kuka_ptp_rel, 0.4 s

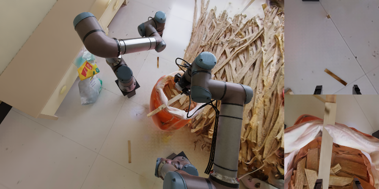R joints 137 -88 80 -76 -85 42, 207 64 673, -13 -2 -99, -10 100 -1, 46. L joints 89 -100 130 -119 -90 -1, 364 515 421, -1 0 -100, 0 100 0, 46. Camera -113 -28 1490, 14 22 -97, 85 -53 0

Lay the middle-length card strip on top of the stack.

R: PTP_REL {A1 15.77, A2 0.91, A3 3.08, A4 -5.64, A5 -1.30, A6 11.55}
R: GRIP(46.2)
L: GRIP(46.2)
